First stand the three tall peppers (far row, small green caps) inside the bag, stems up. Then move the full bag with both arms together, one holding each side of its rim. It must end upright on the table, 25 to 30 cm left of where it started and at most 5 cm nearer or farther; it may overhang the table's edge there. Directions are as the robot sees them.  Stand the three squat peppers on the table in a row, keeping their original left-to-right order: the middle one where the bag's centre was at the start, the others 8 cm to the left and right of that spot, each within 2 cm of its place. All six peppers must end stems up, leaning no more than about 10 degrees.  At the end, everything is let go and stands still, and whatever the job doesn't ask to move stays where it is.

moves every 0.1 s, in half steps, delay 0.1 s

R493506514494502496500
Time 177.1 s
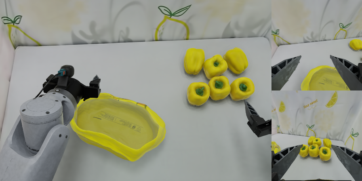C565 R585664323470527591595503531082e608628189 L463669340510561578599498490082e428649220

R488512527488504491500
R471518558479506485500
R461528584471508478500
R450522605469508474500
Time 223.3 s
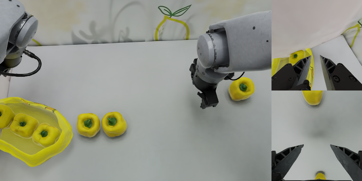C565 R553687334500600499521499402077e580561295 L407673345457590502531512594025e413589272

R636492544502498500500
R630492539502498500500
R624492537502498500500
R593496529
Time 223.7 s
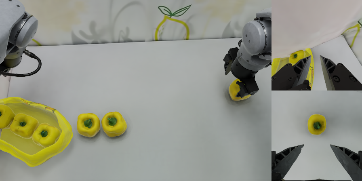C565 R580686342500600500525500403077e591562292 L407673345457590502531512594025e413589272

R563500518500500500500
R528500508
R510500503
hold
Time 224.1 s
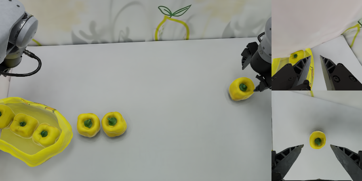C565 R591685345500600500526500403077e595564291 L407673345457590502531512594025e413589272

hold
R500512500
R500524500
R498544500
R498558500
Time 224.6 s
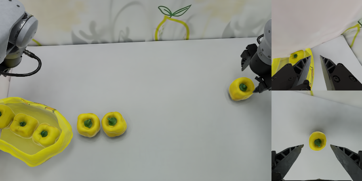C565 R591688346500600500526500403077e595567292 L407673345457590502531512594025e413589272

R498560496
R498554496
R496536498
R496524498
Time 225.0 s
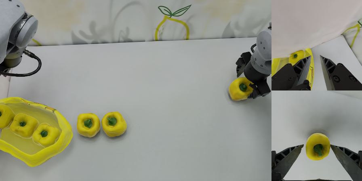C565 R591699345500600500526500403077e594574294 L407673345457590502531512594025e413589272

R498508502500500500465
R498500502500500500465
R494480502500500500476
R492466500500500500478
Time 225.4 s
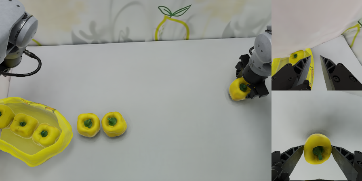C565 R591700345500600499526499403064e593575295 L407673345457590502531512594025e413589272

R468452494502502500478
R447448485502506502479
R407464473502506502490
R384482466502506500490
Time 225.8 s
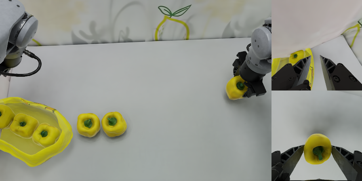C565 R583692342501600500523500403064e592568293 L407673345457590502531512594025e413589272

R366496453500504502490
R366498455500506502490
R364500452498506502490
R364502452498506500490
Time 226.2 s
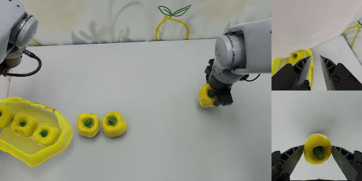C565 R558691334500600500516500401064e584564295 L407673345457590502531512594025e413589272

R365506448498506500490
R365506448500504500490e451526517
R365506448500504502490e449532517
R363506446498506502490
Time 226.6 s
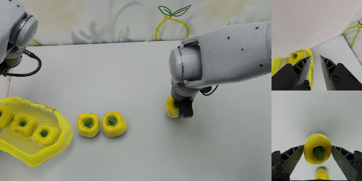C565 R532692325501600501510501400064e574568298 L407673345457590502531512594025e413589272

R382514453498506500490
R396522460
R433534472500502502490
R461538482
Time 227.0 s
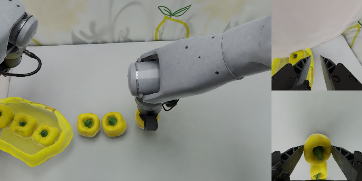C565 R510695317500600500506500400064e562574301 L407673345457590502531512594025e413589272

R486530491e472516500
R494520496e476504499
R502508502
hold
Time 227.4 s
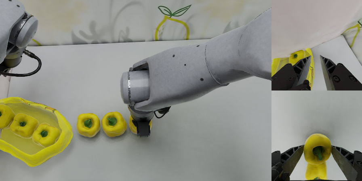C565 R507700316500600500505500400064e558578301 L407673345457590502531512594025e413589272

hold
hold
R500500500500500500514
R500500500500500500514
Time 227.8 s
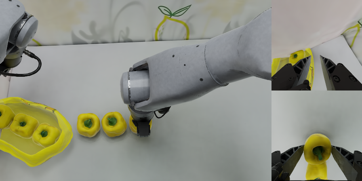C565 R507700316500600500505500400064e557578301 L407673345457590502531512594025e413589272

R500482500500500500511
R500466500
R498438504
R498418504e505430482
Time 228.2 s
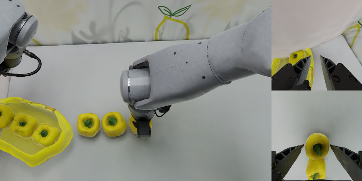C565 R507696315500600500505500400077e558574300 L407673345457590502531512594025e413589272

R498426508e499434480
R501444510
R502474504
R500490502
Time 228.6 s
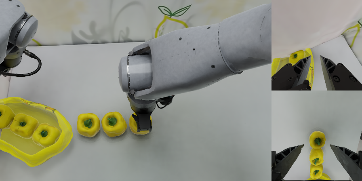C565 R507684315500600500505500400077e559564298 L407673345457590502531512594025e413589272

hold
hold
hold
hold
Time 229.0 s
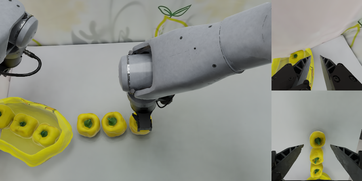C565 R507683316500600500505500400077e559564297 L407673345457590502531512594025e413589272

hold
hold
hold
hold
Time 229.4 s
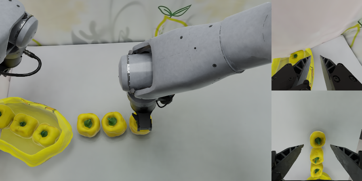C565 R507683316500600500505500400077e559564297 L407673345457590502531512594025e413589272

hold
hold
hold
hold
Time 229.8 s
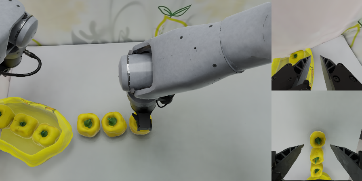C565 R507683316500600500505500400077e559564297 L407673345457590502531512594025e413589272

done
